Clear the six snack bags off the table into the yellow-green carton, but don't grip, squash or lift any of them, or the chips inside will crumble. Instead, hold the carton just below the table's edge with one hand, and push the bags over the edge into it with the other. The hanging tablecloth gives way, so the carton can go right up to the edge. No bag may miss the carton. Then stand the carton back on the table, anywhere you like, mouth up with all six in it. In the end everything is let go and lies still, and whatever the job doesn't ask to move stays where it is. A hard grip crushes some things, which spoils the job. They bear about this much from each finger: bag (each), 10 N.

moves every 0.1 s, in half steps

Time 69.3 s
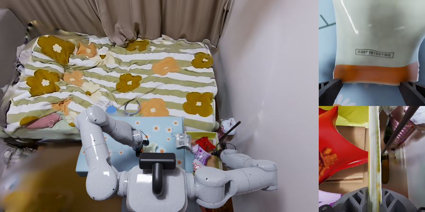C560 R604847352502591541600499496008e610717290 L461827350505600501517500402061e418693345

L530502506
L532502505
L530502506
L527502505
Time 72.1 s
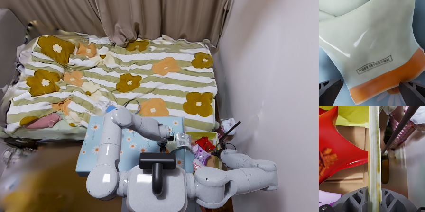C560 R604847352502591541600499496008e610717290 L500827358505600501514501401061e446702349

L530502502499502498500
L531502504
L529502504
L529500504e533500497
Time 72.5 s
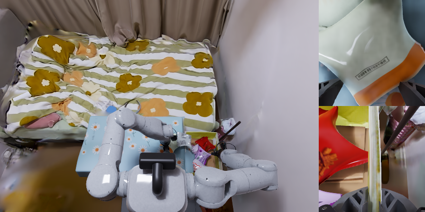C560 R604847352502591541600499496008e610717290 L506827359506600501513500401061e450703349

L530500502498502501500e535498496
L529500509
L525500510
L527502503500502500500
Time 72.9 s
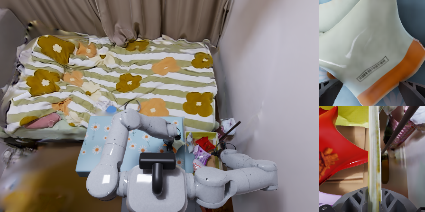C560 R604847352502591541600499496008e610717290 L512827360505600501512500401061e456703348

L530502502
L533502503
L529502504500502500500
L529502502
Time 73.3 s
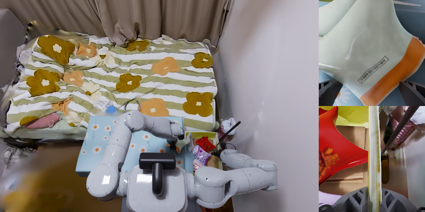C560 R604847352502591541600499496008e610717290 L518827361505600501510500401061e460705347

L529502502
L531500504500502500500
L531500504
L529502502
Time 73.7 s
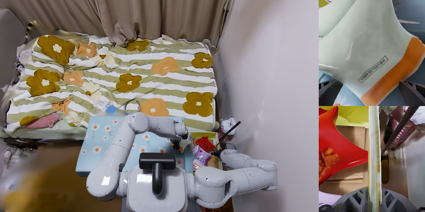C560 R604847352502591541600499496008e610717290 L523826362505600501509500400061e465706345

L529502502500502500500
L530502502
L527502503500502500500
L527502503
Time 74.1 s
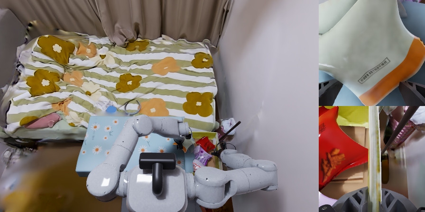C560 R604847352502591541600499496008e610717290 L529826363505600500508500400061e470708343

L529502504499502498500
L530502502
L527502503501502497500
L528502500501502496500e504520494
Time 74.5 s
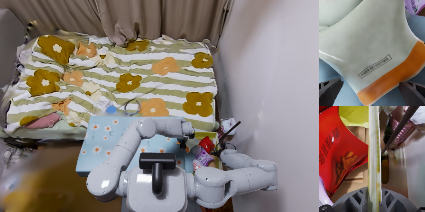C560 R604847352502591541600499496008e610717290 L534826363506600500506500400061e474710341

L530504500499502492500e499520496
L533502497498498490500
L528500500501500491500
L531500497500502489500
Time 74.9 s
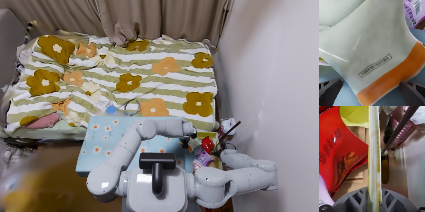C560 R604847352502591541600499496008e610717290 L541827364513599501505500400061e474713340

L531502497498502490500
L533502497498500490500
L531502497501500491500e498522494
L529502498501500491500e496524495
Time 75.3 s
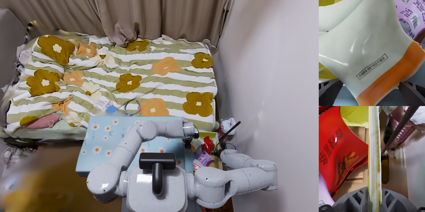C560 R604847352502591541600499496008e610717290 L547827364519598501503501400061e475715339

L532500495498500488500
L531500497498500490500
L529502498499500492500
L531502497500502489500
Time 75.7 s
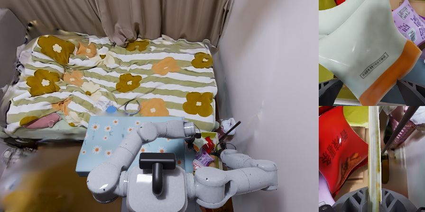C560 R604847352502591541600499496008e610717290 L553827364527596501502500400061e475718337

L531502497500502489500e497522492
L531500497498500490500e498526490
L530500493496498489500
L516490498499500492500
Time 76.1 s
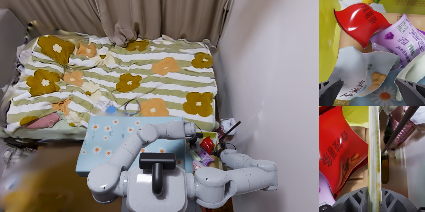C560 R604847352502591541600499496008e610717290 L558826364533594501501500400061e475721336

L506478498
L504470499501500496500
L503476501
L497478499
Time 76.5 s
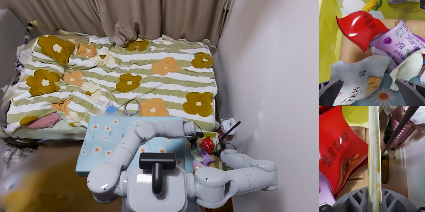C560 R604847352502591541600499496008e610717290 L559822364536593501501501400061e472719339

L494476500e475498513
L494474500e474498511
L498476494
L498480494
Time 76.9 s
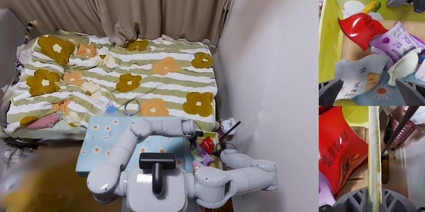C560 R604847352502591541600499496008e610717290 L557817363536593501501501400061e468717341

L496482501
L498486501
L498486501
L496486501
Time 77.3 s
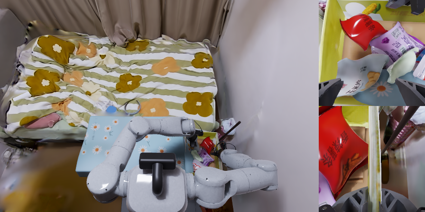C560 R604847352502591541600499496008e610717290 L556814363536593501501501400061e467716342

L496486501
L496488499
L497490499
L498490501
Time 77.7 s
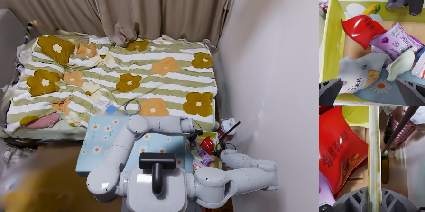C560 R604847352502591541600499496008e610717290 L556812363536593501501501400061e465714343

L498492501
L498492501
L498492501
L498490501
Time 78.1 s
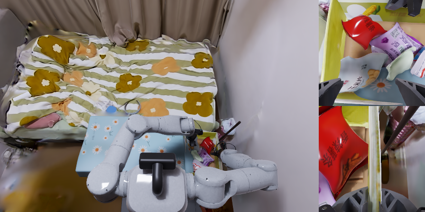C560 R604847352502591541600499496008e610717290 L555811364536593501501501400061e464713344

L498492501
L498492501
L498492501
L498492501
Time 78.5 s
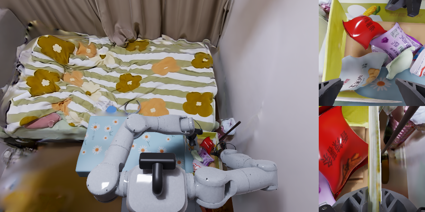C560 R604847352502591541600499496008e610717290 L555809364536593501501501400061e463712345

L497492499
L498492501
L500494500
hold
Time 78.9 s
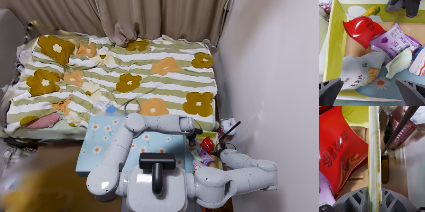C560 R604847352502591541600499496008e610717290 L554808364536593501501501400061e462711345

hold
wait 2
L485500512503500501500e491494503
L441504543508504505500e469476514
L378508581515508512500e440452522
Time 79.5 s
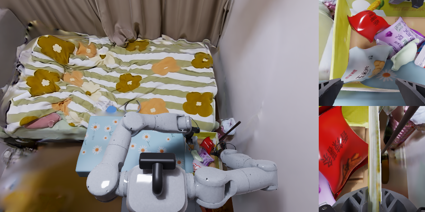C560 R604847352502591541600499496008e610717290 L546808369534594503498504400061e457707346

L315506606519508517500e411426524
L265496607518508519500e391406516
L228482589512506521500e377392500
L210468552503500520500e369388480
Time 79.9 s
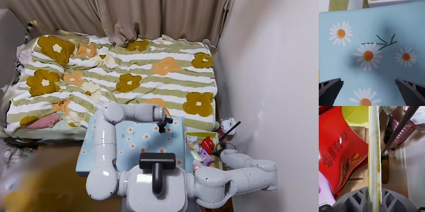C560 R604847352502591541600499496008e610717290 L497806388523597511492513401061e435689348

L223456505495494515500e370392458
L258454461489492506500e376406441
L308458429486490497500e390424432
L363466416484490491500e409446431
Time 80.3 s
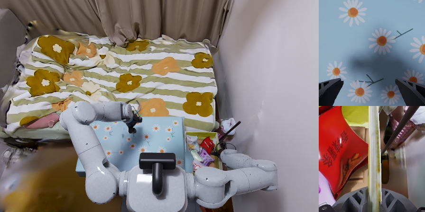C560 R604847352502591541600499496008e610717290 L452797380521598505498505400061e411672337

L415474425487492488500e433464444
L459484451492496490500e462480465
L484494478e486492486
L496500495
